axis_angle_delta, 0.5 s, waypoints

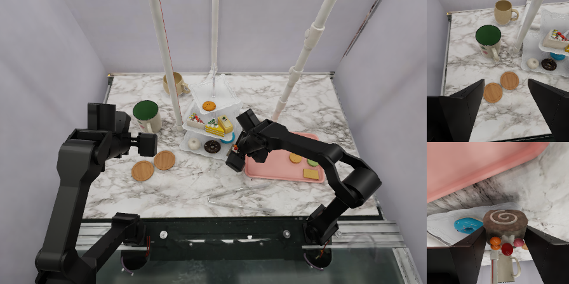R 294 -44 69, 22 40 -89, -88 47 -1, 45. L 239 280 256, 60 -6 -79, -11 -99 0, 62. Camera -106 44 850, 49 -1 -87, -1 -100 0

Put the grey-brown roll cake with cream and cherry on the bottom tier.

right position: 0.8 1.6 -1.5; rotation: 0.51 0.61 -0.61 0.2; gripper: 7.0
left position: 0.0 0.0 0.0; rotation: -0.38 -0.79 -0.48 0.1; gripper: 6.2
